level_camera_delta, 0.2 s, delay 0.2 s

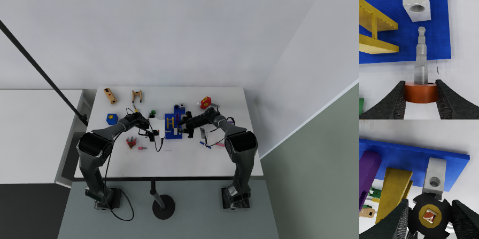R 19 904 466, -65 75 9, 6 17 -98, 47. L -106 933 459, 41 90 18, 4 18 -98, 34. Camera 980, 1 87 50, 100 -1 0

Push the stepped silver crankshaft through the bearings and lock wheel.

R495503499500499500454 L500500500500500500466
